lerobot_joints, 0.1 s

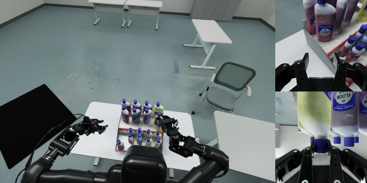R joints 88 -48 -4 116 -70 -5 -43, 490 -144 337, 89 29 -36, -31 95 0, 30. L joints -58 90 -21 -107 93 -22 -28, 380 282 309, 61 -50 -61, -64 -77 0, 55. Camera -42 8 1223, 65 4 -76, 9 -100 3
{"right_j1.pos": 87.8, "right_j2.pos": -48.4, "right_j3.pos": -3.9, "right_j4.pos": 116.0, "right_j5.pos": -69.6, "right_j6.pos": -4.7, "right_j7.pos": -42.5, "right_grip.pos": 34, "left_j1.pos": -58.0, "left_j2.pos": 90.4, "left_j3.pos": -20.5, "left_j4.pos": -106.7, "left_j5.pos": 93.1, "left_j6.pos": -21.9, "left_j7.pos": -27.8, "left_grip.pos": 63}

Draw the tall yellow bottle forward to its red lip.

{"right_j1.pos": 89.4, "right_j2.pos": -48.2, "right_j3.pos": -6.6, "right_j4.pos": 116.4, "right_j5.pos": -69.9, "right_j6.pos": -7.1, "right_j7.pos": -42.2, "right_grip.pos": 12, "left_j1.pos": -58.0, "left_j2.pos": 90.4, "left_j3.pos": -20.5, "left_j4.pos": -106.7, "left_j5.pos": 93.1, "left_j6.pos": -21.9, "left_j7.pos": -27.8, "left_grip.pos": 62}
